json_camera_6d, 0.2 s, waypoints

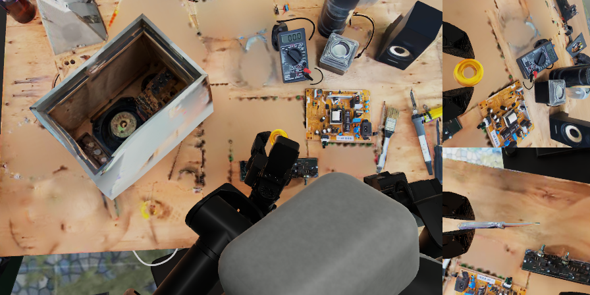R 327 95 1138, -4 2 100, -26 -97 1, 12. L 131 -19 1167, 26 -55 79, 91 41 -1, 43. Camera 1204, 0 -18 -98
{"right": {"position": [0.327, 0.095, 1.138], "rotation": [-0.966, 0.256, -0.047, -0.256, -0.967, 0.006], "gripper": 0.012}, "left": {"position": [0.131, -0.019, 1.167], "rotation": [0.314, -0.728, -0.609, 0.914, 0.406, -0.014], "gripper": 0.043}}

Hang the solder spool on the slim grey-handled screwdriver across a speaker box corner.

{"right": {"position": [0.303, 0.071, 1.092], "rotation": [-0.912, 0.403, -0.073, -0.403, -0.915, -0.011], "gripper": 0.000}, "left": {"position": [0.110, 0.005, 1.115], "rotation": [0.317, -0.609, -0.727, 0.910, 0.411, 0.053], "gripper": 0.030}}
